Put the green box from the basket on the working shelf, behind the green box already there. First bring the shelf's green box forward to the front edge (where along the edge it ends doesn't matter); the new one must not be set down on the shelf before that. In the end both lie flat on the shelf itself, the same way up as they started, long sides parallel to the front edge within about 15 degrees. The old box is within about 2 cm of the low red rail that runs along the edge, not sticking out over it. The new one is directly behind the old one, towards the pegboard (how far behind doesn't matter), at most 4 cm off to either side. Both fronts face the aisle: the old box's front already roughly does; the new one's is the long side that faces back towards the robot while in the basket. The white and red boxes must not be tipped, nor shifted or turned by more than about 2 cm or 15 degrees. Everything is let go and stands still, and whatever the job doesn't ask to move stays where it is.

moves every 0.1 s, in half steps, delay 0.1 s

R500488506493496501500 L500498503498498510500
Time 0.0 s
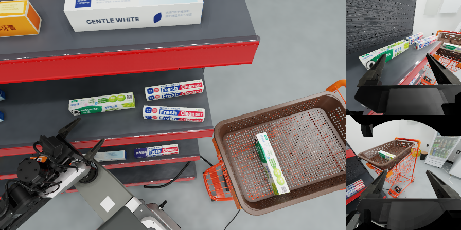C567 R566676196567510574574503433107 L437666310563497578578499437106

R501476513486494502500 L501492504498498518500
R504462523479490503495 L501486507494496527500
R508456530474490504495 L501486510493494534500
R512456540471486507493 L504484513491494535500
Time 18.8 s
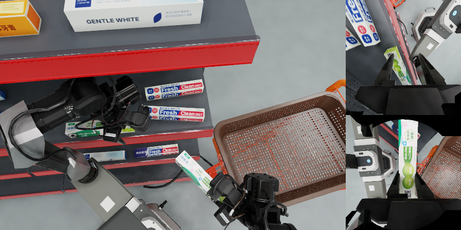C567 R535674261465586536573501569034 L468666305520598491476496403065

L559502476495522491505
L567502472494524487505
L556500476495522488500
L558500478496522490500
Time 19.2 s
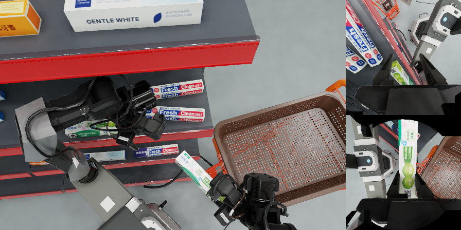C567 R535674261465586536573501569034 L481666300525595482459494409069

L567500472495524486500
L559502476496520487500
L556502476496520490500
L565500471494524487500
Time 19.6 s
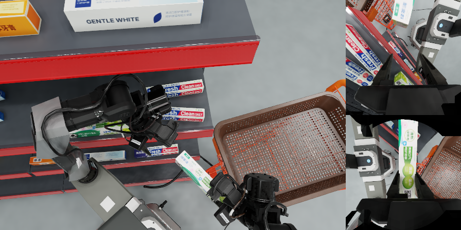C567 R535674261465586536573501569034 L492666295530592476446495416069

L559502476495522488500
L558508475496520490500
L564508469495520488500
L558508472496520490500
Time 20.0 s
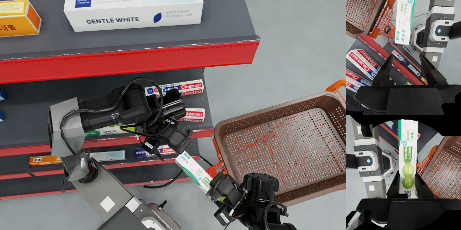C567 R535674261465586536573501569034 L502666291533589469435498424069

L548520473497514494500
L541524471499508496500
L533526471497506497500
L519520480
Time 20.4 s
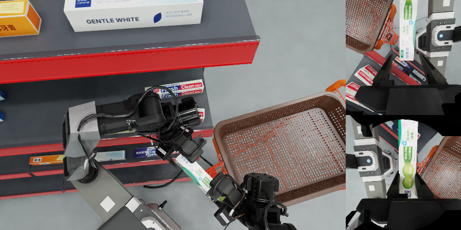C567 R535674261465586536573501569034 L513670285536587465429501430069

L511520485
L511518485
L508518485
L508516488
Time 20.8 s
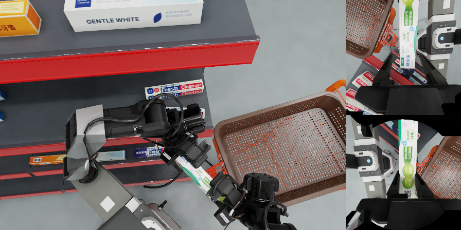C567 R535674261465586536573501569034 L515672283536586464428501430069

L506516489
L506516489
L506516489
L508514490
